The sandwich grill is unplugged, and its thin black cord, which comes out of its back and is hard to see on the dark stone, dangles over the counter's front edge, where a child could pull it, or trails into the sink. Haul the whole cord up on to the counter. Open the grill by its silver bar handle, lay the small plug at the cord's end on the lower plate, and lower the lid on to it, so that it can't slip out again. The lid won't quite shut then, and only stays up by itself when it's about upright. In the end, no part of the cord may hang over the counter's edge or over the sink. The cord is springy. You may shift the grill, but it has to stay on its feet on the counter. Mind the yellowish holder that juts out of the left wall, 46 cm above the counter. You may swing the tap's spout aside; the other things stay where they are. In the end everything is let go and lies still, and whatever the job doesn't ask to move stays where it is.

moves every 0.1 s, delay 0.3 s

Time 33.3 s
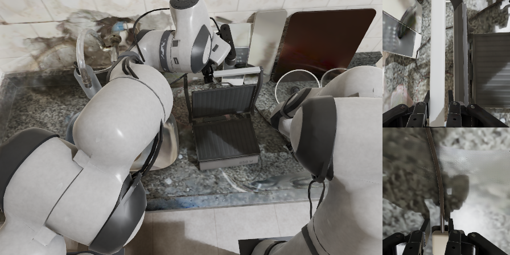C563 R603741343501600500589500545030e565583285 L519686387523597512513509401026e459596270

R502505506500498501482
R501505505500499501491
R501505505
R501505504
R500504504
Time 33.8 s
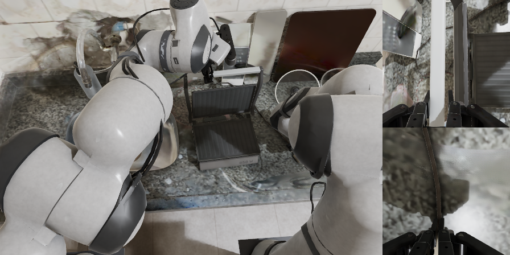C563 R603742343501600500589500546005e565584286 L519686387523597512513509401026e459596270

R500504504
R500504503
R500504503
R500504503
R500504503
R500504503
R500504503
R500504503
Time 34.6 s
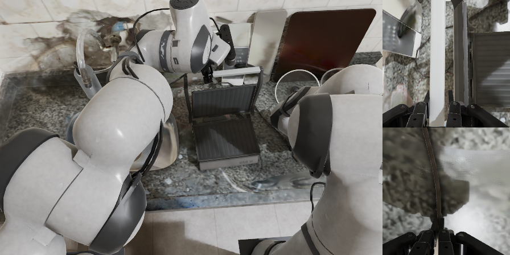C563 R603742344500600500589500546005e565585287 L518686387522597512512509401026e459595270

R500504503
R500504503
R500504503
R500504503
R500504503
R500504503
R500504503
R500504503
R500504503
R500500503499502500496
R500497503499504500496
R500487503499511500496
R500477503499517501496
R496470501499522501496
R491465499499526502496
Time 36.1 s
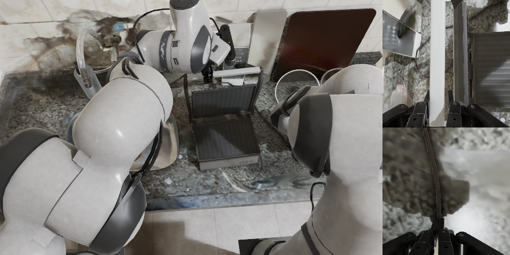C563 R603742344500600500589500545005e565584286 L518686387522597512512509401026e459595270

R484467497500528503496
R478471495500529504496
R474478493501529505496
R472482491500529505496
R472484490500529505496
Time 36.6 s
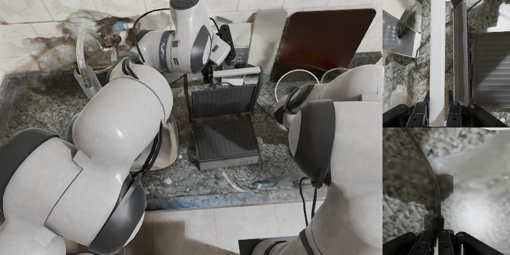C563 R604734347501600500598499519005e564581281 L518686387522597512512509401026e459595270

R472485490500529505496
R472485491500529505496
R472485491500529505496
R472485491500529505496
R471485491500529506496
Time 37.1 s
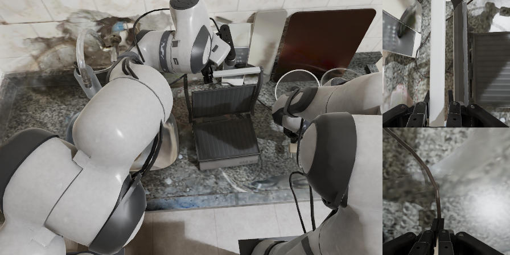C563 R598729348499600502599502484005e565578274 L518686387522597512513509401026e459595270

R470486491500529506496
R470487491500529506496
R467489492501529505496
R464491493501529505496
R459494495502529504496
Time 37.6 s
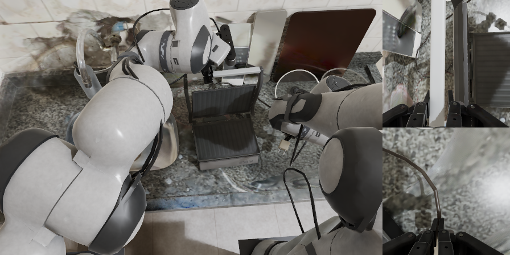C563 R591724348497600504587505450005e569576267 L518686387522597512513509401026e459595270

R456496497503529503496
R455498498503529503496
R455499498503529503496
R457499498503529503496
R458499498503529502496
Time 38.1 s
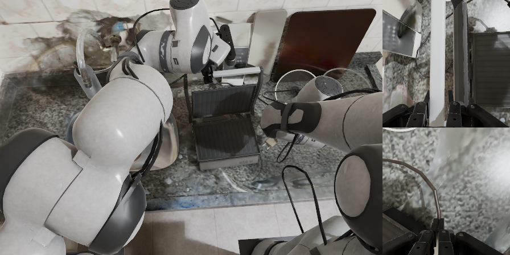C563 R580722349496600508563509423005e571574262 L518686387522597512513509401026e459595270

R459498498503529502496
R459498498503529502496
R461500498502528503496
R463501498502527502496
R476502496501519502496
